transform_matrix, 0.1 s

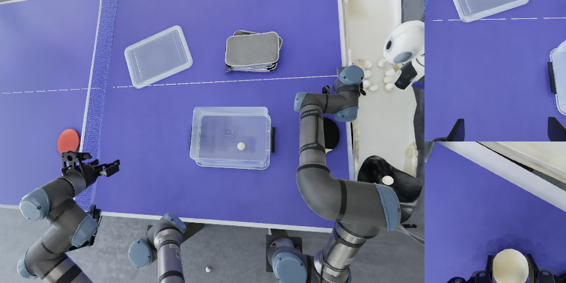R 711 -523 770, -1 0 -100, -87 -49 1, 39. L 377 370 1157, 47 0 -88, -1 -100 0, 88. Camera 306 -200 1943, 18 21 -96, 4 -98 -20
right matrix: 0.492 -0.870 -0.010 0.711 -0.871 -0.492 -0.001 -0.523 -0.004 0.009 -1.000 0.770; gripper: 0.039
left matrix: 0.884 -0.005 0.467 0.377 -0.005 -1.000 -0.002 0.370 0.467 -0.001 -0.884 1.157; gripper: 0.088

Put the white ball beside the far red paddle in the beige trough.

right matrix: 0.353 -0.935 0.022 0.696 -0.934 -0.353 -0.053 -0.563 0.057 -0.002 -0.998 0.837; gripper: 0.038
